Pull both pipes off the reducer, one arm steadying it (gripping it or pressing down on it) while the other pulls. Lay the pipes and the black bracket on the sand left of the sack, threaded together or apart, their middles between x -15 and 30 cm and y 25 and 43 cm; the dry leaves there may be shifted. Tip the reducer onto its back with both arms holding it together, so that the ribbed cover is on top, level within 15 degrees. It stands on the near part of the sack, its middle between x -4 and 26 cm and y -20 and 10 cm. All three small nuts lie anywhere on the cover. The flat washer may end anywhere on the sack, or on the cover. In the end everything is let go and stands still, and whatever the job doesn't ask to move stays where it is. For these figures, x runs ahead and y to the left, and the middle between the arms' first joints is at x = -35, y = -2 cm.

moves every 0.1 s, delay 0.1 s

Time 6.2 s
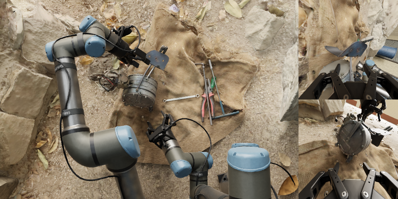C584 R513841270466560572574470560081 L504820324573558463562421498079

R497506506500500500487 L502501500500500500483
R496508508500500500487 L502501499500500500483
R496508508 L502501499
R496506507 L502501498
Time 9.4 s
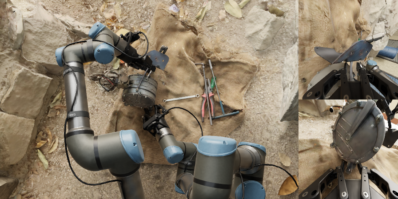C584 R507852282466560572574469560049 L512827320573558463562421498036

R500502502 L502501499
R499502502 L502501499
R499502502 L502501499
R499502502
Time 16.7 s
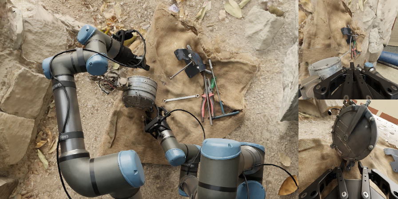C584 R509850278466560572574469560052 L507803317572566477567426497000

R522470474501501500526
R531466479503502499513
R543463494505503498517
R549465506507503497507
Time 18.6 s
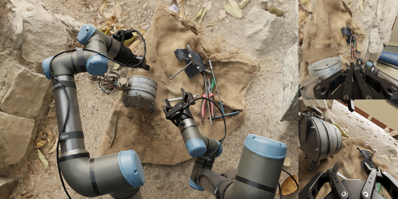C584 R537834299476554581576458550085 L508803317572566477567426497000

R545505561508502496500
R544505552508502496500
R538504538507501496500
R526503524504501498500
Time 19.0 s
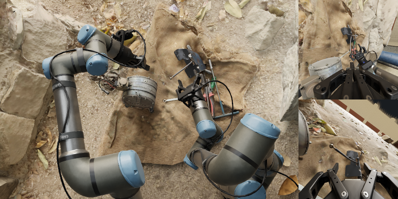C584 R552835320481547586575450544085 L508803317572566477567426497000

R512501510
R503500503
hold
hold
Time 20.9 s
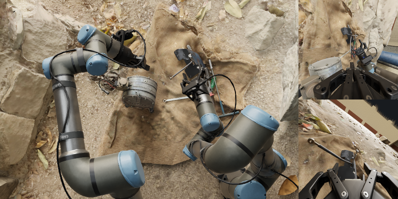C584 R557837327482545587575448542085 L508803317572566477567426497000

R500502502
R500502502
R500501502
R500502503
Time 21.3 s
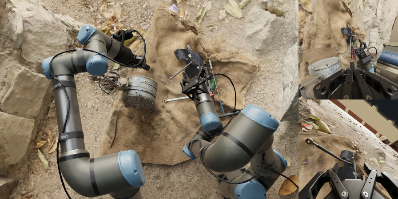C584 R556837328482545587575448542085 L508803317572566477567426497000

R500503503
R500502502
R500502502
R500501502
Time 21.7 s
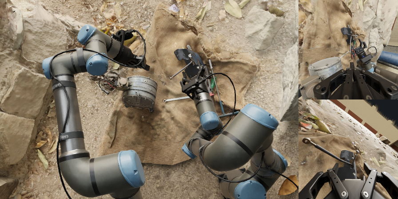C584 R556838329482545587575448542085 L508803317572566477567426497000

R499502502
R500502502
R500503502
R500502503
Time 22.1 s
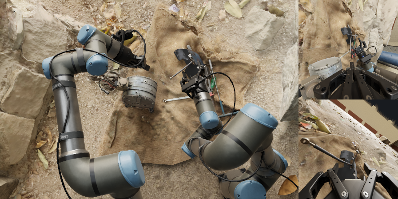C584 R556838330482545587575448542085 L508803317572566477567426497000

R499502502
R500501503
R500502502
R500502503
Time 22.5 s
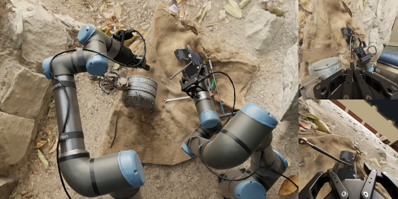C584 R556838331482545587575448542085 L508803317572566477567426497000

R499503502
R500502502
R500502502
R500502503
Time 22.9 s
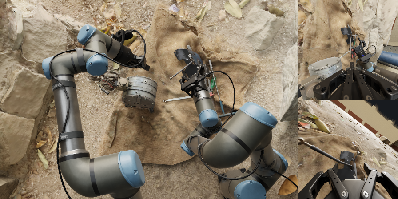C584 R556839331482545587575448542085 L508803317572566477567426497000

R500502502
R500502502
R500502502
R500503502
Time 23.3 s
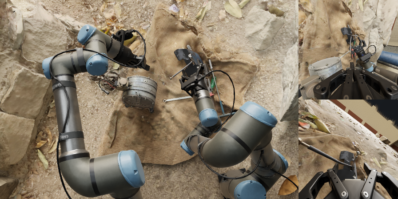C584 R556839332482545587575448542085 L508803317572566477567426497000

R500503502
R500502502
R499501503
R499502503
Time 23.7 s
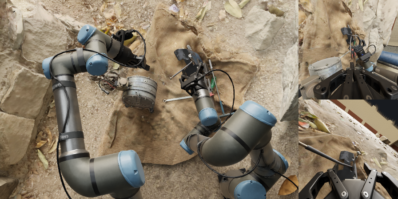C584 R555840333482545587575448542085 L508803317572566477567426497000

R500503503
R500503502
R500502502
R500501502
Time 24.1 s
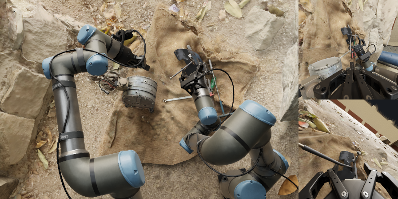C584 R555840334482545587575448542085 L508803317572566477567426497000

R500502502
R500503502
R500502502
R500502502
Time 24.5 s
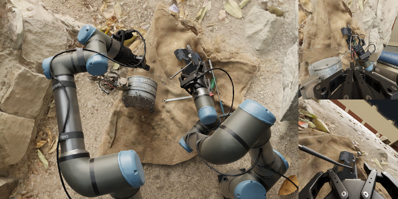C584 R555841335482545587575448542085 L508803317572566477567426497000

R500502502
R499502503
R500502503
R500502502
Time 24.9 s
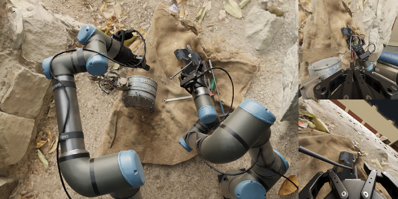C584 R555841336482545587575448542085 L508803317572566477567426497000

R500502502
R499502502
R500502503
R500503502
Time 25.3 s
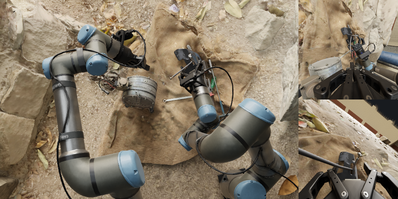C584 R555841336482545587575448542085 L508803317572566477567426497000

R500502503
R499503502
R500502503
R500502502
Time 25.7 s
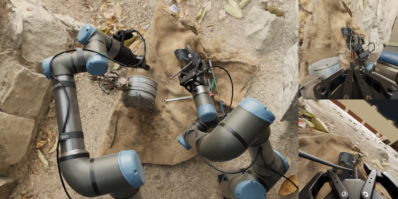C584 R554842337482545587575448542085 L508803317572566477567426497000

R500502502
hold
hold
hold
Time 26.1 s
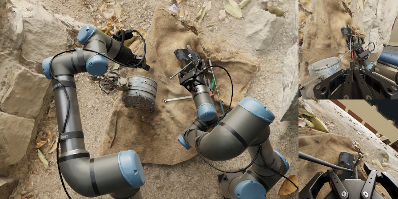C584 R554842338482545587575448542085 L508803317572566477567426497000

hold
R501500500500500500486
R502499501500500500486
R502499501500500500486
R502498501501500500484
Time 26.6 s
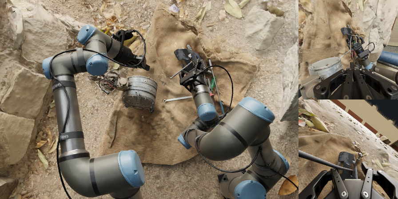C584 R555843338482545587574448542072 L508803317572566477567426497000

R501498501501500500486
R502497501500500500472
R502499501500501500484
R501498501500500500473
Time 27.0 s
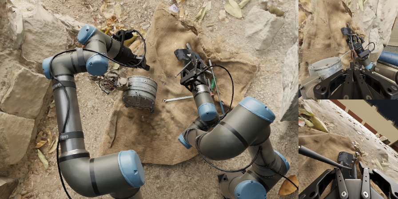C584 R555842338482545588574448542051 L508803317572566477567426497000

R501498501500500500486
R500499500500500500475
R501498500500500500487
R500498500500500500470
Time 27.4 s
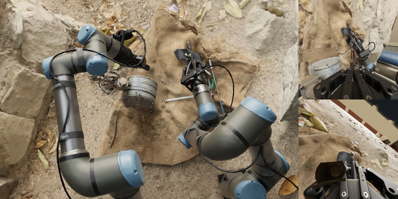C584 R556842339482545588574448542025 L508803317572566477567426497000

R500499500500500500481
R500499500500501500482
R500499500501501501493
R499500500500500500493
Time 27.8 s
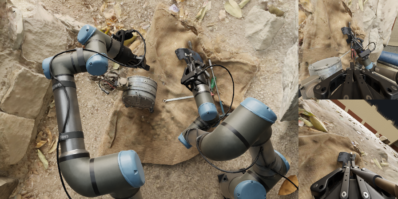C584 R556842339483545588575448541007 L508803317572566477567426497000

R500500500500500500493
hold
hold
hold
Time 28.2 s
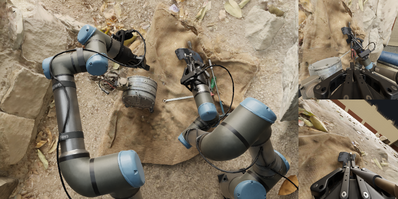C584 R556842339483545588575448542007 L508803317572566477567426497000

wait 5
L502502502499500501500
L509507510497498502500
L519514521494495504500
L530521530491492506500
L540527536489490507500
L547532537488489508500
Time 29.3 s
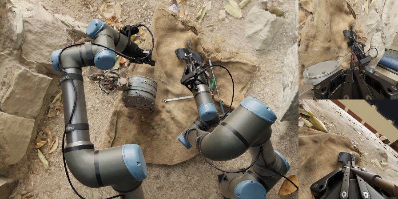C584 R556842339483545588575448541007 L515809325570568476571430508000

L552536536487488508500
L554537532487488508500
L553536527489488507500
L548531521491489506500
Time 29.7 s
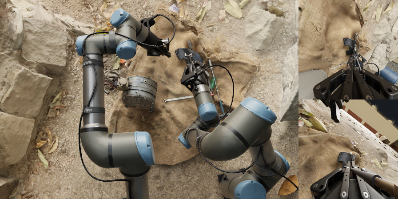C584 R556842339483545588575448541007 L534822338566571475575440529000

L539525514493492505500
L525516509495495503500
L511507504498498502500
L502502501
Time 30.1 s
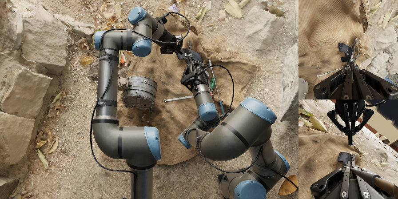C584 R556842339483545588575448541007 L546830343564572475575448541000

hold
hold
hold
L501500500500500500520
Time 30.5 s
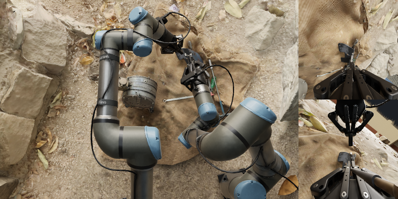C584 R556842339483545588575448541007 L547831343564573475575448541000

L502500500500500500520
L504503499500500500527
L505505499500500500513
L504505498500500500508
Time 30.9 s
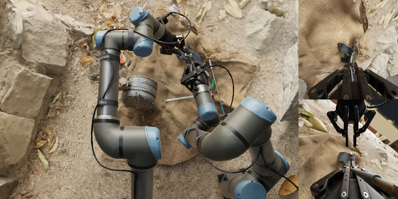C584 R556842339483545588575448541007 L547831343564573475575448541024

L504504499
L504505498
L504503499
L504504498
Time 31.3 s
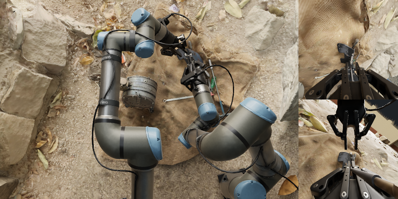C584 R556842339483545588575448541007 L549833342564573475575448541028

L504502499
L504503499
L502501499
L502501499
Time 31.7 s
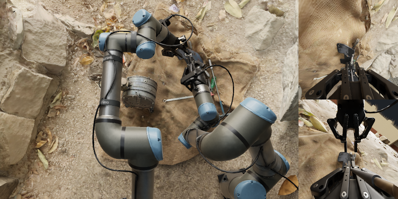C584 R556842339483545588575448541007 L550834342564573475575448541028

L502501499
L503501500
L502501499
L502502499
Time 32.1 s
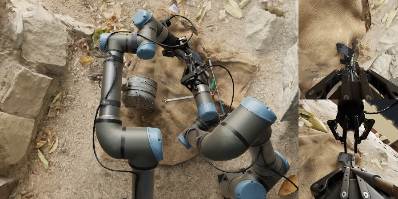C584 R556842339483545588575448541007 L551835341564573475575448541028

L502502499
L503501500
L502501499
L502502499
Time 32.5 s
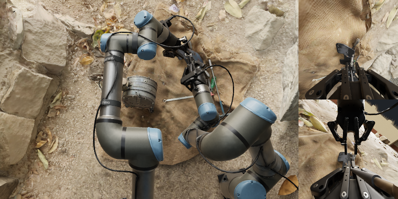C584 R556842339483545588575448541007 L551836341564573475575448541028

L501501499
L502500500500500499494
L502501500500500499494
L502501500500500500494
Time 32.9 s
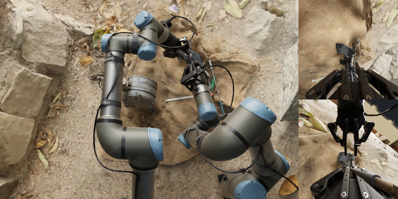C584 R556842339483545588575448541007 L552836341564573475575448541025

L502503499
L501503499
L501502500500500500478
L500501500500500500478
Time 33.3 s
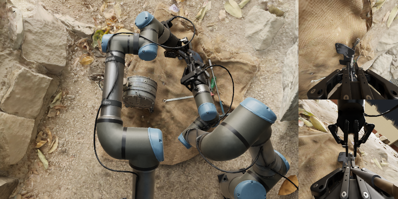C584 R556842339483545588575448541007 L553837341564573475575448541021

L500501500500500500480
L500501500500500500490
L500501500500500500490
L500501500500500500490
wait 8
L499498499
R501500501 L498496499
R502499501500500500515 L497494499
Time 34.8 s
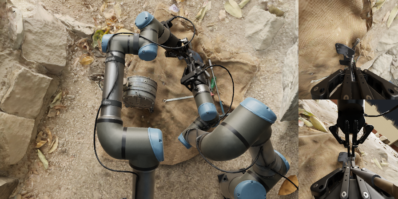C584 R556842339483545588575448541007 L553837341564573475575448541010

R503498502500500500515 L496492499
R503498502500500500515 L496491499
R501500501500500500506 L497491498
L498492498
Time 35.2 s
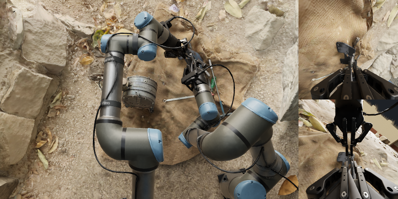C584 R557841339483545588575448541022 L552836340564573475575449542010

L498493497
L498494498
L499494498
L499494498
